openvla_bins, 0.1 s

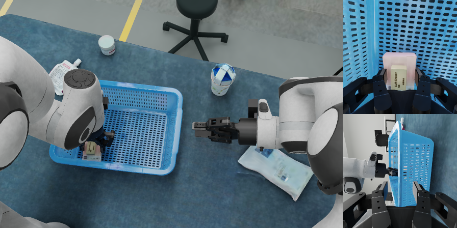R 79 45 989, -97 -3 22, 19 43 88, 44. L -235 100 1060, -10 55 83, 100 6 7, 45. Camera 1033, 0 -42 -91

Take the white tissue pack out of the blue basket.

128 128 128 128 128 128 132 128 121 112 128 128 128 16
